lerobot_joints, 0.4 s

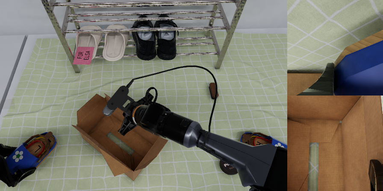R joints 54 112 -92 -21 41 12, 345 87 155, 51 30 -81, 74 -62 24, 3. L joints 60 95 -46 -41 65 -50, 222 433 67, 43 -44 -78, 71 70 -1, 86. Camera 6 50 777, 54 -2 -84, -3 -100 0
{"right_j1.pos": 53.9, "right_j2.pos": 111.8, "right_j3.pos": -92.2, "right_j4.pos": -20.6, "right_j5.pos": 41.4, "right_j6.pos": 11.5, "right_grip.pos": 3, "left_j1.pos": 60.0, "left_j2.pos": 95.1, "left_j3.pos": -46.5, "left_j4.pos": -40.9, "left_j5.pos": 65.3, "left_j6.pos": -49.6, "left_grip.pos": 87}

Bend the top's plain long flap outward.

{"right_j1.pos": 42.6, "right_j2.pos": 111.4, "right_j3.pos": -92.8, "right_j4.pos": 15.6, "right_j5.pos": 41.9, "right_j6.pos": -12.9, "right_grip.pos": 0, "left_j1.pos": 60.0, "left_j2.pos": 95.1, "left_j3.pos": -46.5, "left_j4.pos": -40.9, "left_j5.pos": 65.3, "left_j6.pos": -49.6, "left_grip.pos": 46}
